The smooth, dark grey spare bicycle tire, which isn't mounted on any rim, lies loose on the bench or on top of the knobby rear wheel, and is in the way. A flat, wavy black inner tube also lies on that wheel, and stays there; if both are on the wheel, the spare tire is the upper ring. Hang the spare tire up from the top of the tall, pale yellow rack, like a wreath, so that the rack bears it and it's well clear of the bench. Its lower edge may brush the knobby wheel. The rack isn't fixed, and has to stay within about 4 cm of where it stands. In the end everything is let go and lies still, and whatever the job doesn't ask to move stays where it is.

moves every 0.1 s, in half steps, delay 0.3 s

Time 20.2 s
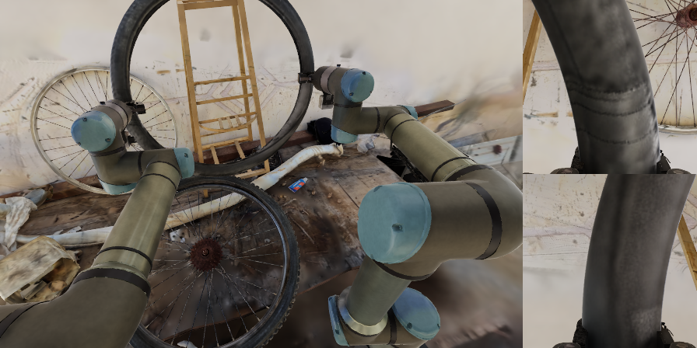C541 R540582478473525593404493474044 L392583436473525593404492474044

R495494503 L497492503
R493494502502500501490 L497492501
R495496503 L497494503
R495496503 L497494501
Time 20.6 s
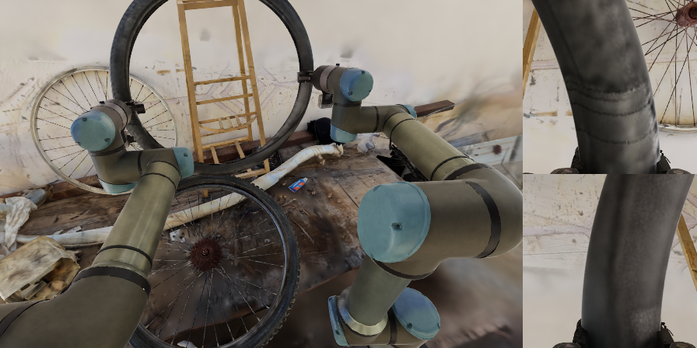C541 R539582478473525593404493474044 L391583436472525593404492474044

R495496503 L497494501502500501490
R496496501 L500494500
R497498501 L500494500
hold
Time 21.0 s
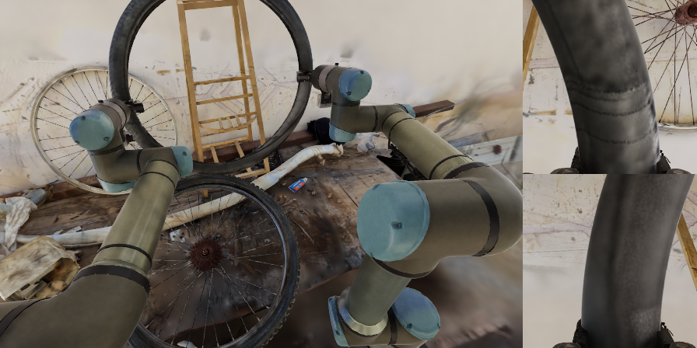C541 R538581479473524593404492474044 L391582437472525593404492474044

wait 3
R497498510 L498498512
R495498522502500501490 L496496524
R493498529 L494498532502500501490
R493498529 L494500532
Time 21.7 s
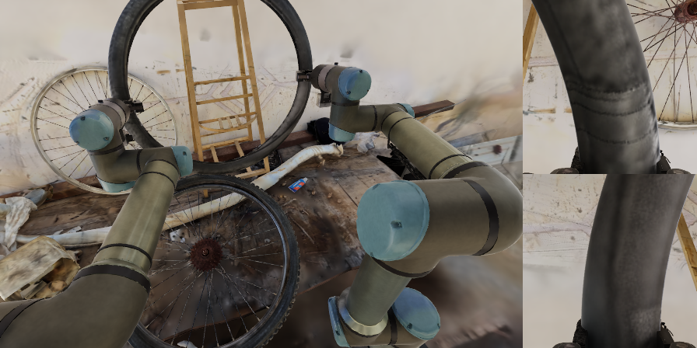C541 R538581479473524593404492474044 L391582437472524593404492474044

R493496527502500501490 L494500532
R495498528 L492500531502500501490
R493498529 L492500531
R493500529502500501490 L492502531
